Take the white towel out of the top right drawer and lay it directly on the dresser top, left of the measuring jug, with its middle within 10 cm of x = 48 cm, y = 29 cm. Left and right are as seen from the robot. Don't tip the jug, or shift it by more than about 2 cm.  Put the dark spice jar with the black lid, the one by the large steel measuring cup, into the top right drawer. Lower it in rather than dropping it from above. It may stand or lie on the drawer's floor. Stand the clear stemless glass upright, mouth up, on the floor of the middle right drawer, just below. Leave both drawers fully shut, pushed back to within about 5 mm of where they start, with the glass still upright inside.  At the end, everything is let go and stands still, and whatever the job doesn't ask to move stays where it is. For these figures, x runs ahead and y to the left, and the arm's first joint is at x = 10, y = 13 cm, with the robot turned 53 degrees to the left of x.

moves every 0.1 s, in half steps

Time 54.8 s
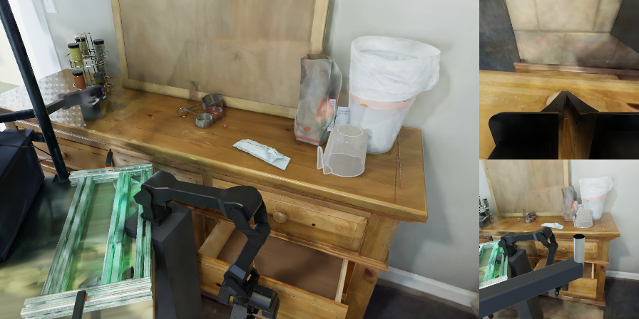C534 R512746404523594527409511540000

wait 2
R504498509
R506500517
R509500520502500500500
R509500520
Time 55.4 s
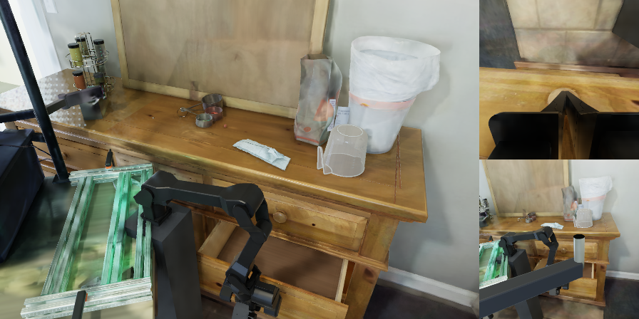C534 R514745406523594527409511540000

R510500524504498499500
R509500529
R512500532503500497500
R514498538
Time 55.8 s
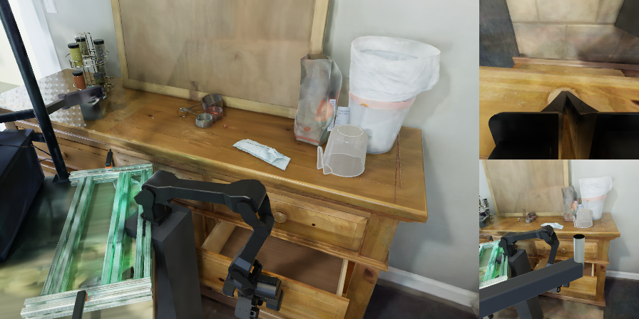C534 R516745411524593528409512540000

R518500545506498499500
R521500548506498499500
R525500556505498497500
R527500563507498496500
